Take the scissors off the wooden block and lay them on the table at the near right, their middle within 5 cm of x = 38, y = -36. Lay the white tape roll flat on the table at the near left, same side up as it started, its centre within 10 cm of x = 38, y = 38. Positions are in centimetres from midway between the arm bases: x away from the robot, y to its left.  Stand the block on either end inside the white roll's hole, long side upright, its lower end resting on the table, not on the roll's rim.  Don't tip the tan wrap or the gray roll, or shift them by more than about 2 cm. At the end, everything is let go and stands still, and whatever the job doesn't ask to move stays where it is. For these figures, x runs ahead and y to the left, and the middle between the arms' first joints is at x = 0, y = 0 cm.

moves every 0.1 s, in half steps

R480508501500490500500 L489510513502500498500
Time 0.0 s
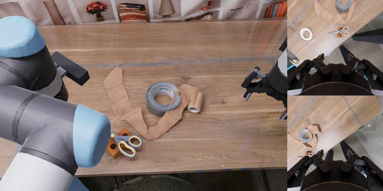C557 R574644332498600500581502441085 L451646325501600500579499439085

R462516504500482500500 L479522525
R419534508500460500500 L453546556506504494500
R381552510500442500500 L432568579508506492500
R345570512500424500500 L408590603511508491500
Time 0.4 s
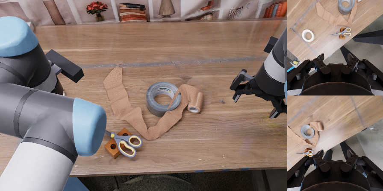C557 R566646333499600501588502453085 L447650331503600503579499438085

R319584513500410500500 L392604620513508489500
R303596514498402498500 L381616632513510487500
R297602513498398498500 L375622638515510487500
R293610511498396498500 L373624640515510487500
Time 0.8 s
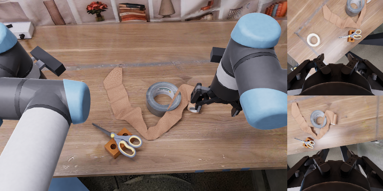C557 R544657336499600501599501490085 L434663347508599508576499435085

R295614511498394498500 L371626639515510487500
R295620509500394498500 L370624641515510487500
R299624510500394498500 L370624641517510487500
R301628510500394498500 L372624644517510487500
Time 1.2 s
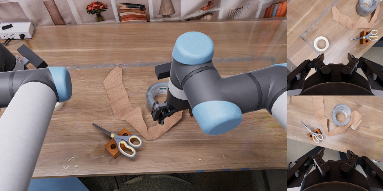C557 R520670338499600500594501533085 L418677364514598514573499432085

R303632510500394498500 L372624644517510485500
R315628510500398498500 L379620636515510487500
R323626511500402498500 L383614630515508487500
R349610508500416500500 L398600611513508489500
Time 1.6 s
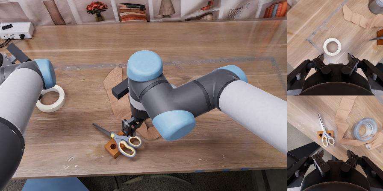C557 R497685340500600500572500569085 L404691381520596520571500429085

R369596507500428500500 L413586596511506491500
R404574505500446500500 L436566571508506492500
R430554502498460500500 L453548550504504494500
R456534500498476500500 L472532531
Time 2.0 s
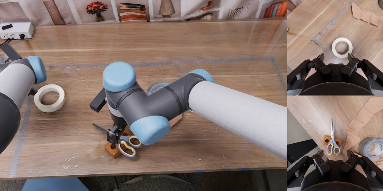C557 R484695341500600500553500585085 L395699391524594523569500427085

R474520499498486500500 L483520517
R486512497500492500500 L492512508
R494508498 L496508502
R496504498 L498506500
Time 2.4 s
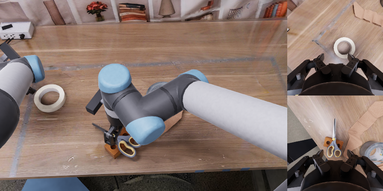C557 R482696341500600500549500587085 L394700392525594523569500427085

R498504498 L500506498
R500504496 L500506498
R500504496 L500504498
R500504496 L500504498
R500504496 L500504498
R500504496 L500504498
R500504496 L500504498
R500504496 L500504498
R502504496 L500504498
hold
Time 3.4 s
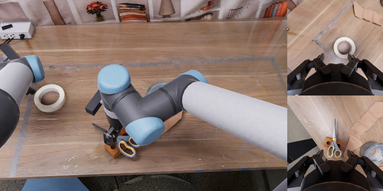C557 R482696341500600500548500587085 L394701392525594523569500427085

hold
hold
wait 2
R485510509500500500487 L509512511500500500489
R471520517500500500487 L519524519500500500489
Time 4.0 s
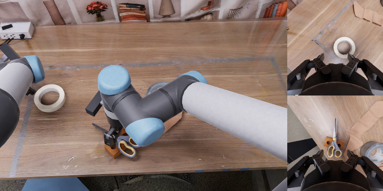C557 R482697341500600500548500588085 L394701392525594523568499427085

R453534524500500500469 L532544534502500500470
R438544531500498500470 L544560546502500500470
R447552527500498500481 L540572542502500500476
R457556522500500500482 L532580534500500500481
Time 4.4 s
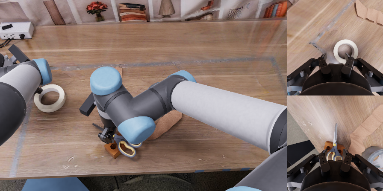C557 R476702343500600499548500588056 L398708397525594523568500427060

R473550515 L521574521500500500489
R483544509 L511564513
R490534507 L508552506
R494528506 L504544502
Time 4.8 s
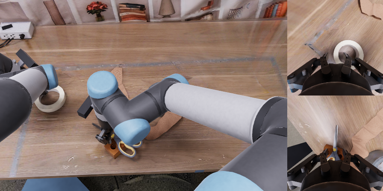C557 R474708345500600499548500588054 L400716399525594523568500427055

R496520504500500500460 L504530500500500502460
R498512502500500500460 L502520500500500502460
R498508500500500500460 L502512500500500502460
L502508500
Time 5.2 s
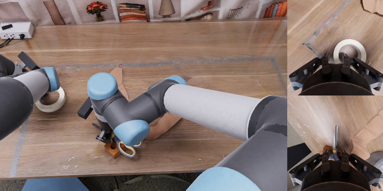C557 R473710345500600500548500588032 L400718399525594523568500427038

R500502500500500500461 L502504500500500500460
R500500500500500500475 L502504500500500500469
R500500500500500500477 L502502500500500500479
R500502500500500500477 L502502498500500500479
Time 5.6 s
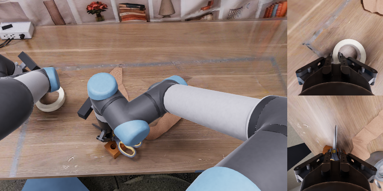C557 R473710345500600500548500588023 L400719399525594524568500427021

R500502500500500500477 L502502498500500500479
L502502498
L502502498
L502502498
L502502498
R500482498 L502480498
R500462498 L502458498
R500436500 L502428498
R498414502 L502400500
R498416502 L502400502
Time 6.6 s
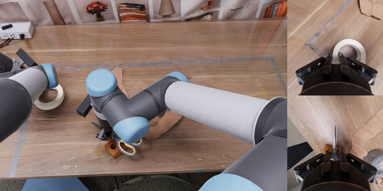C557 R474705345500600499548501588023 L400713398525594523568500427021

R498424504 L502408502
R498444504 L502432502
R496462504 L502454504
R496474504 L500470504
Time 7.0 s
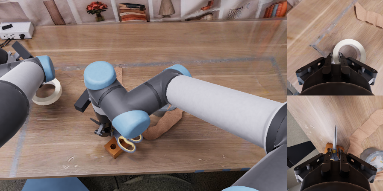C557 R474698345500600499548501588023 L400705398525594523568500427021

R496482504 L500480504
R498486504 L500484504
R498488504 L500486504
R498490504 L500486504
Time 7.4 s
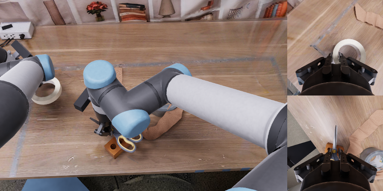C557 R474698345500600499548501588023 L400704398525594523568500427021

R498490504 L500488502
R498490504 L500492502
R498490504 L502496500
R498492502
